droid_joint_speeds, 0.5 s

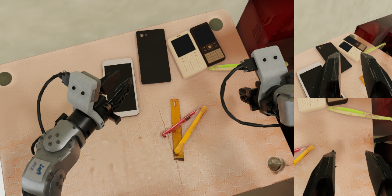R joints -21 -52 -16 -7 85 86 -32, 284 -271 99, 50 1 -87, 2 -100 0, 38. L joints -27 17 -12 -17 -30 44 -14, 343 -17 156, 66 -73 -19, -69 -68 23, 26. Camera 98 -10 735, 32 -7 -94, -22 -98 0

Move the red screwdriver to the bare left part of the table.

[0.00, 0.00, 0.00, 0.00, 0.00, 0.00, 0.00, 0.52, -0.64, 0.15, -0.93, 0.27, -0.68, 0.21, 0.58, 0.68]
